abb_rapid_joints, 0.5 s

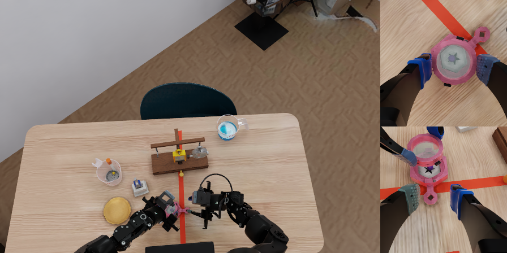R joints 29 34 -59 58 4 40 26, 254 -32 67, 15 80 -58, 99 -16 3, 36. L joints -22 -36 65 88 -37 4 28, 248 47 60, 41 -40 -82, -70 -71 0, 52. Camera -29 -26 1299, 44 -2 -90, -6 -100 -1
T_ROB_R: MoveAbsJ [29.2,33.8,-58.5,58.1,3.6,39.8,25.9], vmax, fine, tool0;
T_ROB_R: g_MoveTo 36.4;
T_ROB_L: MoveAbsJ [-22.3,-36.1,64.5,87.6,-36.7,4.2,27.8], vmax, fine, tool0;
T_ROB_L: g_MoveTo 51.7;

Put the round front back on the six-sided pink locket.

T_ROB_R: MoveAbsJ [35.2,30.7,-67.2,49.3,2.4,40.5,31.4], vmax, fine, tool0;
T_ROB_R: g_MoveTo 35.5;
T_ROB_L: MoveAbsJ [-22.3,-36.1,64.5,87.6,-36.6,4.2,27.8], vmax, fine, tool0;
T_ROB_L: g_MoveTo 11.5;
